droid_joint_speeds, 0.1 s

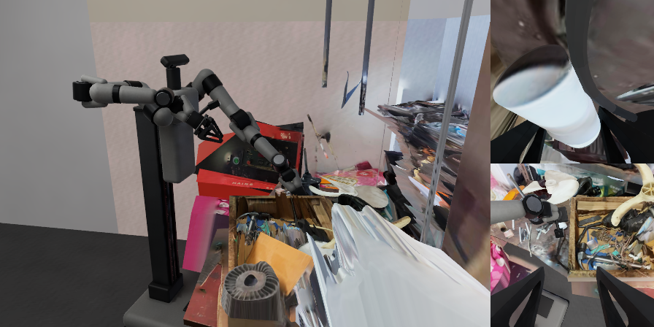R joints -152 98 -134 -129 97 34 0, 296 -215 377, 73 30 -61, 38 -92 0, 58. L joints -41 -16 -41 -30 -96 -10 -50, 609 -12 23, 46 14 -88, -49 86 -11, 56. Camera 831 -1383 745, -33 88 -34, 94 35 0

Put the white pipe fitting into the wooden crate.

[0.00, 0.00, 0.00, 0.00, 0.00, 0.00, 0.00, 0.34, -0.56, 0.19, -1.85, -0.07, 2.08, 0.50, 0.08, 0.44]
